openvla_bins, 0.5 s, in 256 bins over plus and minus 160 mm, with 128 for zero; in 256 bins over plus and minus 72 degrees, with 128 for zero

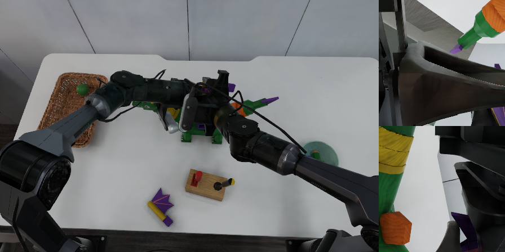R 39 -86 677, -29 -50 81, 18 -86 -47, 63. L 48 -81 688, 91 3 41, -35 -49 80, 33. Camera 855, -3 -44 -90

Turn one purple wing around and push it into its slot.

128 128 128 128 128 128 58 128 127 128 128 128 128 0
